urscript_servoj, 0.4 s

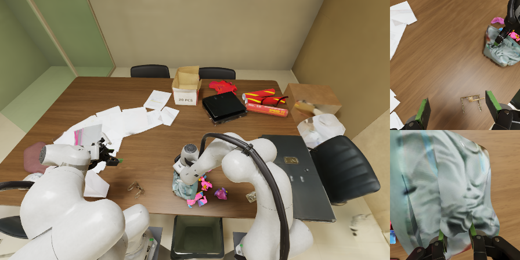R joints 21 36 20 -124 -14 165 -131, 415 110 81, 1 17 -98, -3 98 17, 36. L joints 37 -29 4 -156 -45 125 108, 372 456 373, 47 -39 -79, -63 -78 0, 88. Camera -91 -12 1187, 63 4 -77, 6 -100 -1
servoj([0.3673, 0.6333, 0.3439, -2.1688, -0.2453, 2.8771, -2.2827]) # right
rq_move(149) # right
servoj([0.6483, -0.5103, 0.0651, -2.7177, -0.7833, 2.1770, 1.8820]) # left
rq_move(0) # left

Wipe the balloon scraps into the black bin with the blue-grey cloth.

servoj([0.3261, 0.6024, 0.3700, -2.2359, -0.2624, 2.8999, -2.3290]) # right
rq_move(254) # right
